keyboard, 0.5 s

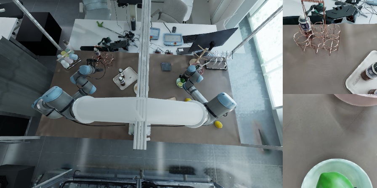R 542 1495 671, 1 100 0, 79 0 -61, 56. L -450 1197 659, 2 87 50, 100 0 -5, 88. Camera 1583, 1 95 31, 100 -1 0

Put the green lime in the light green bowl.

R> d1 f26 w1 x30 L> x1
